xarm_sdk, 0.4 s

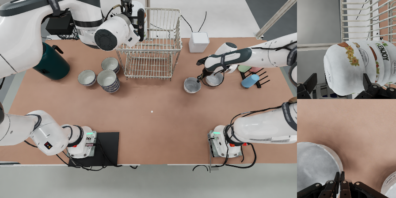R 438 -401 62, -11 17 -98, 50 -84 -20, 6. L 582 107 516, 91 -15 -39, -38 7 -92, 89. Camera -55 18 936, 36 1 -93, -1 -100 -2
right.set_servo_cartesian([437.8, -400.7, 62.3, -168.4, 0.2, 30.7])
right.set_gripper_position(61)
left.set_servo_cartesian([582.3, 107.3, 516.5, -112.9, 0.3, -99.6])
left.set_gripper_position(843)

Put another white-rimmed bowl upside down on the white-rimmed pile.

right.set_servo_cartesian([434.8, -391.3, 114.1, -166.8, -0.7, 30.8])
right.set_gripper_position(0)
left.set_servo_cartesian([559.6, 111.6, 530.5, -113.2, 0.3, -99.5])
left.set_gripper_position(847)
